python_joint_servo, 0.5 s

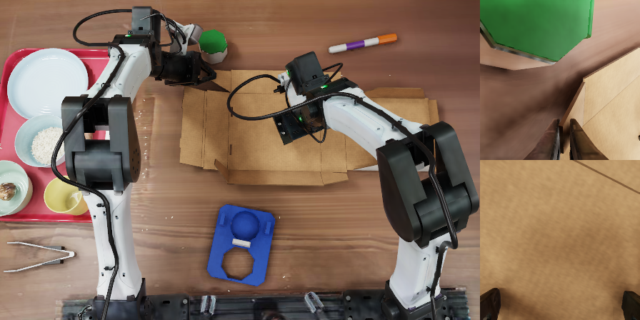R joints 23 119 76 -33 0 0, 394 -91 17, 21 9 -97, 37 -93 0, 80. L joints -4 142 108 -41 45 4, 512 107 36, 16 -72 -67, -28 -69 67, 7. Camera 45 44 905, 29 0 -96, -2 -100 -1
right.servo_j([0.400, 2.070, 1.322, -0.579, 0.001, 0.001])
right.gripper.move(0.080)
left.servo_j([-0.077, 2.487, 1.893, -0.707, 0.783, 0.069])
left.gripper.move(0.007)

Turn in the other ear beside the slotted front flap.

right.servo_j([0.399, 2.085, 1.326, -0.595, -0.001, 0.002])
left.servo_j([-0.146, 2.230, 1.491, -0.310, 0.627, -0.025])
left.gripper.move(0.000)
